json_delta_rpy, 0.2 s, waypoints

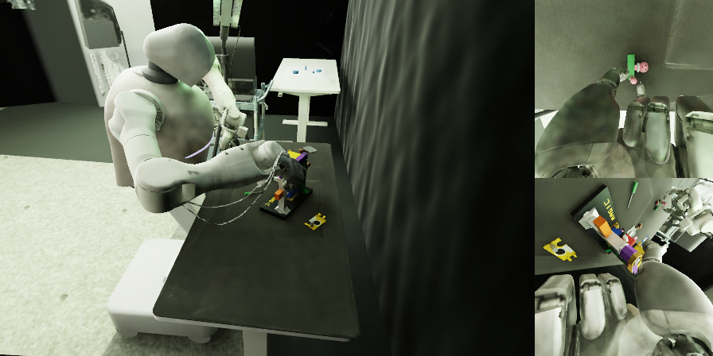R 464 -120 200, -22 54 -82, -95 6 29, 94, tips -67 -41 197, -70 -153 196, -28 -79 96, -7 -84 89, 10 -90 78. L 216 272 39, 53 -16 -83, -64 -72 -26, 28, tips -43 76 194, -42 112 194, -25 77 97, -6 79 93, 13 85 83. Camera 473 -1095 816, -6 84 -53, 100 7 0

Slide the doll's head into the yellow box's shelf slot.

{"right": {"position": {"x": 0.1, "y": 0.0, "z": -0.1}, "grip": 1.00, "thumb": {"thumb_x": 0.0, "thumb_y": -0.2, "thumb_z": 0.0}, "index": {"index_x": 0.0, "index_y": 0.1, "index_z": 0.0}, "ring": {"ring_x": 0.0, "ring_y": -0.1, "ring_z": -0.1}}, "left": {"position": {"x": -0.5, "y": 1.2, "z": -2.7}, "grip": 0.20, "thumb": {"thumb_x": 0.9, "thumb_y": 2.0, "thumb_z": -0.8}, "index": {"index_x": 0.8, "index_y": -2.4, "index_z": -0.9}, "middle": {"middle_x": 0.0, "middle_y": 0.0, "middle_z": -0.1}, "ring": {"ring_x": 0.0, "ring_y": -0.1, "ring_z": 0.1}, "little": {"little_x": -0.1, "little_y": 0.2, "little_z": -0.2}}}
